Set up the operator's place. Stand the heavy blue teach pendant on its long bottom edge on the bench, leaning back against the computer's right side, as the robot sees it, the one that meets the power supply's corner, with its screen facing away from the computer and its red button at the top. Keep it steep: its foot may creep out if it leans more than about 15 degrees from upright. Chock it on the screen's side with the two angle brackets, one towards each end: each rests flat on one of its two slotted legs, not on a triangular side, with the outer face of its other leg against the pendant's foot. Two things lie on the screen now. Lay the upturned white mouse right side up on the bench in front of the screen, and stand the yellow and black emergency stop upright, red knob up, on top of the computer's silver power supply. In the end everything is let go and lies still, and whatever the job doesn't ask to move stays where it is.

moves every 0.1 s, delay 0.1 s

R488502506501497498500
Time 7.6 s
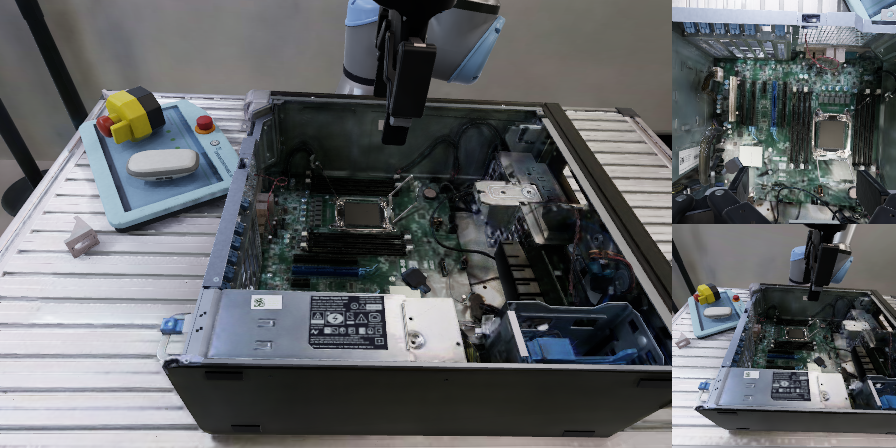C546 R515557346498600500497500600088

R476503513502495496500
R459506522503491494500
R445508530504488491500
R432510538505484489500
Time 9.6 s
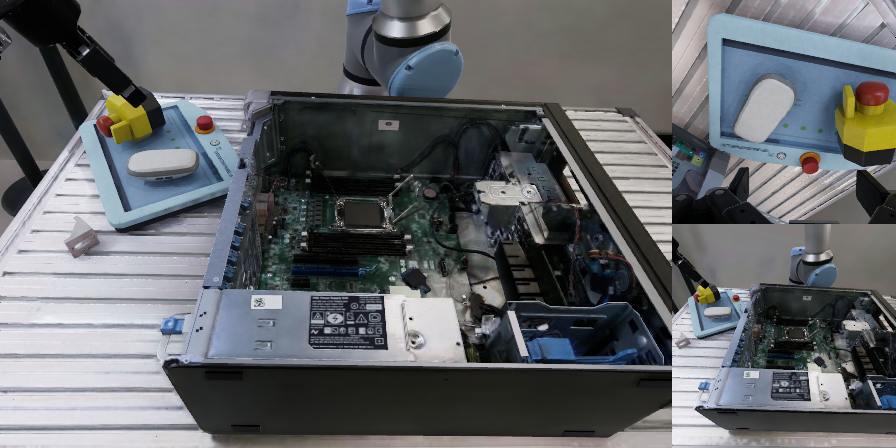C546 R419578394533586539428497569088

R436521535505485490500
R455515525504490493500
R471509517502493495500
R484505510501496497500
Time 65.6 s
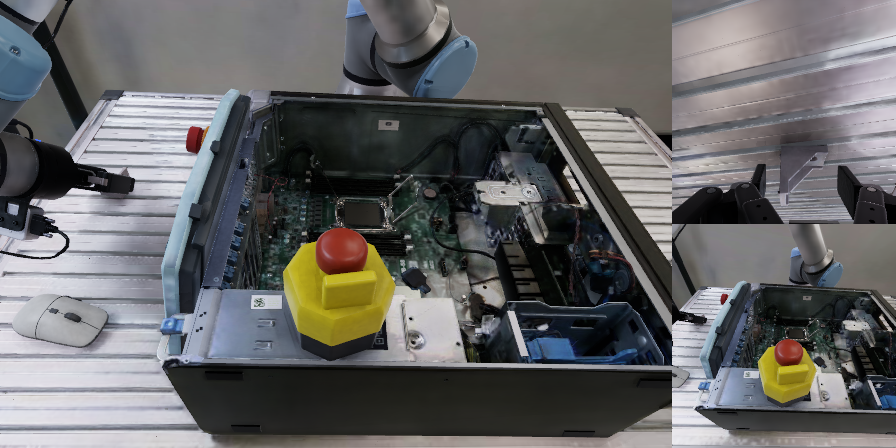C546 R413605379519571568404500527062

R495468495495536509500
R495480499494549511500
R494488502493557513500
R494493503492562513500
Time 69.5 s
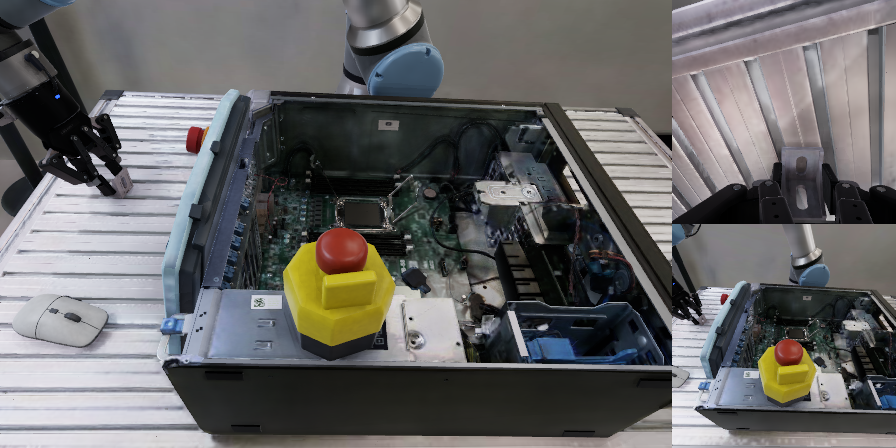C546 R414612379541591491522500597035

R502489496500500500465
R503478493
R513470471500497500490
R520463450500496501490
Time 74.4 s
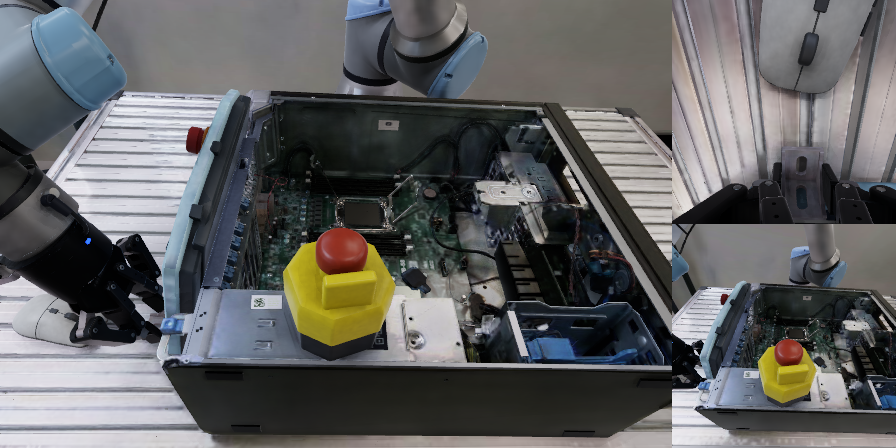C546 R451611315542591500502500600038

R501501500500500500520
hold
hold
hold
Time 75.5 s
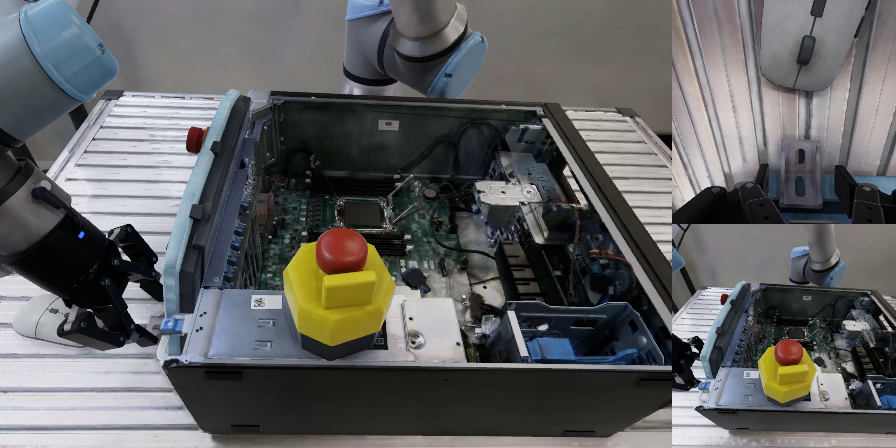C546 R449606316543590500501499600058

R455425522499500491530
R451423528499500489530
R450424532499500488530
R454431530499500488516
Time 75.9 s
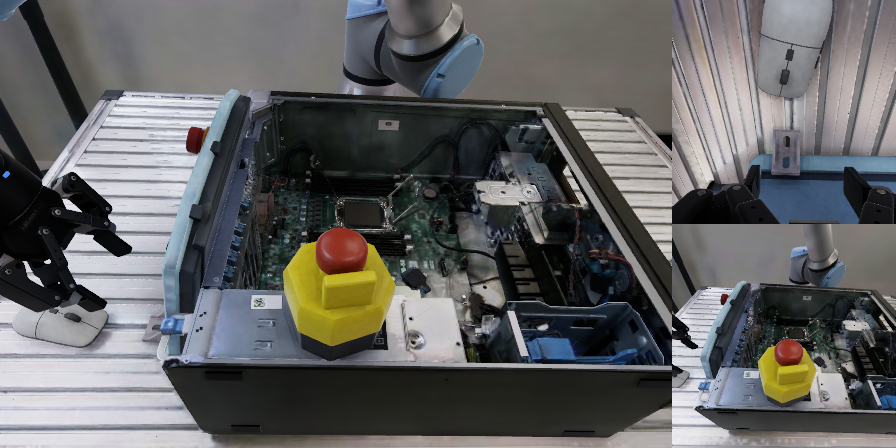C546 R438589321549587500501499600087

R459440528499500489500
R471458520499500492500
R481472513500500495500
R490484507
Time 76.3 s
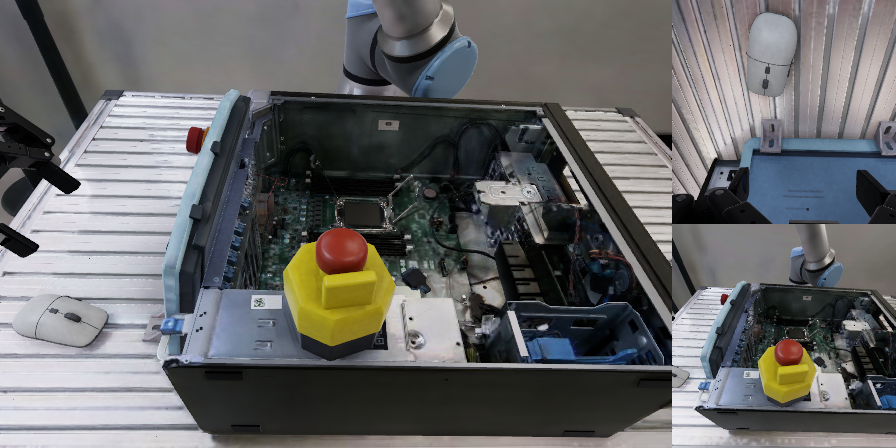C546 R429576327556583500501500600088

R495491504
R497495502
R498497501
R499498501
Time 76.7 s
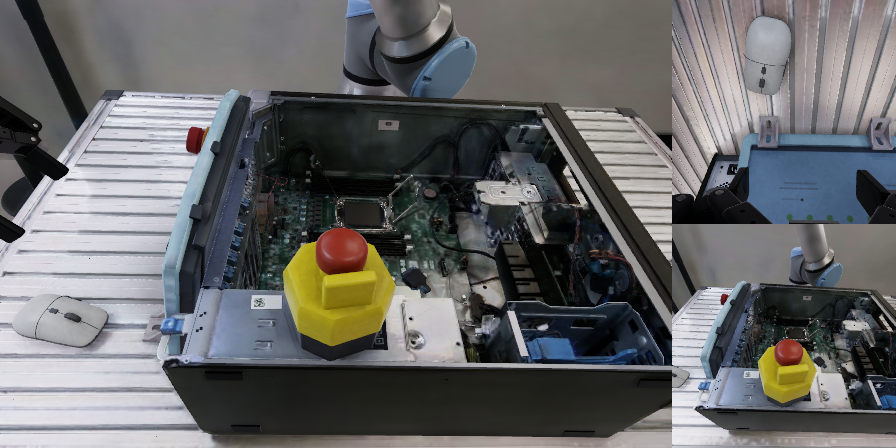C546 R428574327557582500501499600088

hold
hold
hold
hold
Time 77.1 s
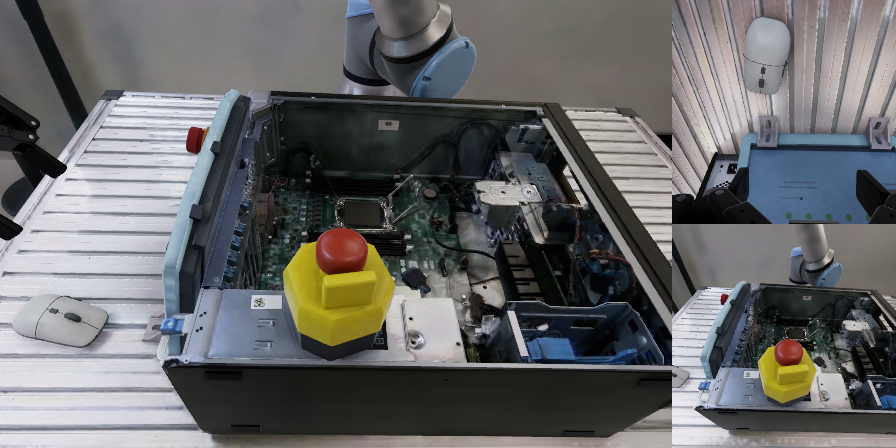C546 R428574327557582500501499600088

hold
hold
hold
hold
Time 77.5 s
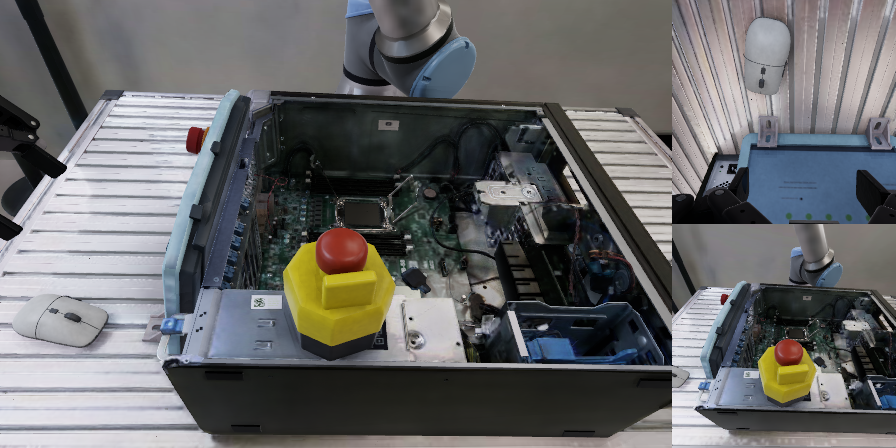C546 R428574327557582500501499600088

hold
hold
hold
hold
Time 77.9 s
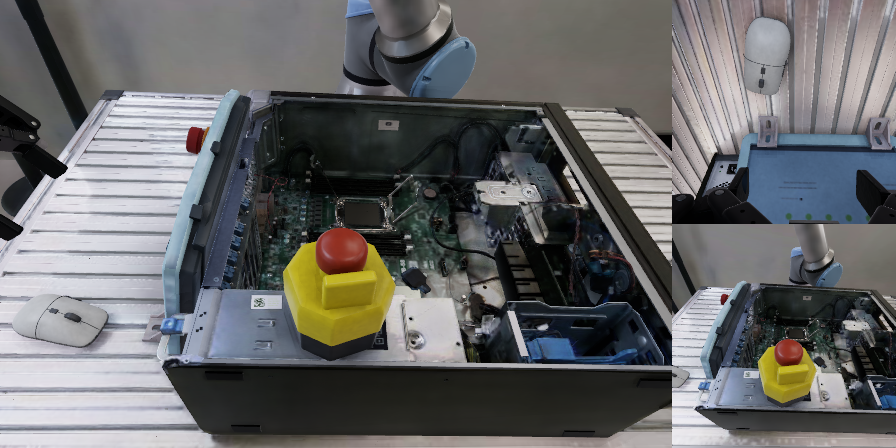C546 R428574327557582500501499600088

hold
hold
hold
hold
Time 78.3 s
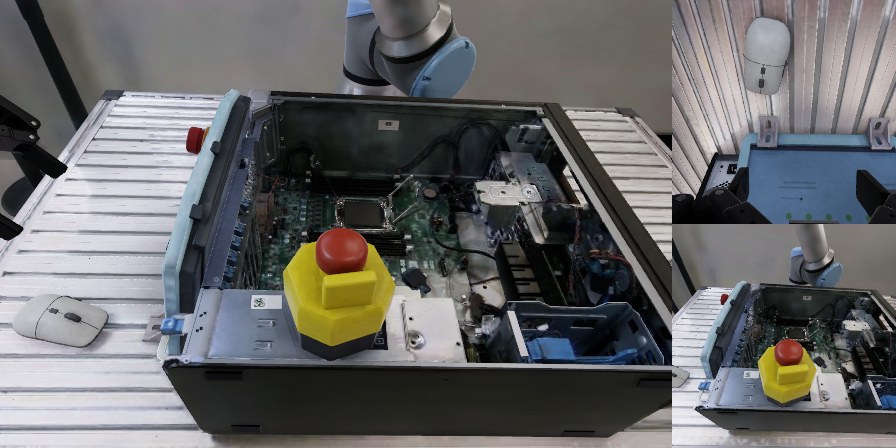C546 R428574327557582500501499600088

done
